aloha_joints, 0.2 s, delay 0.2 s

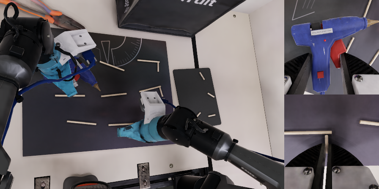R joints 43 90 -45 0 50 45, 176 -119 20, 0 0 -100, 0 -100 0, 3. L joints -20 108 -75 -25 58 56, 334 84 60, -1 -38 -92, -89 -42 19, 45. Camera 153 195 720, 17 -44 -88, -9 -90 43
[-0.350, 1.880, -1.317, -0.444, 1.020, 0.984, 0.48, 0.747, 1.567, -0.788, -0.008, 0.877, 0.786, 0.03]

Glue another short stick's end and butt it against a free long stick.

[-0.350, 1.880, -1.317, -0.444, 1.020, 0.984, 0.00, 0.735, 1.579, -0.790, 0.000, 0.888, 0.772, 0.00]
